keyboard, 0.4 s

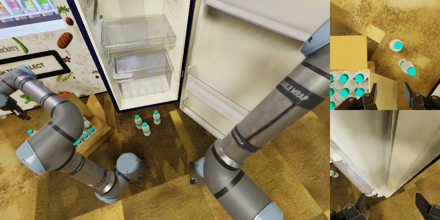R 463 364 305, 2 88 48, 100 2 -7, 88. L -833 775 441, 0 100 0, -76 0 65, 52. Camera 1087, -1 85 53, 100 1 0

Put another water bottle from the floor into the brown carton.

L> a33 f77 s13 x1
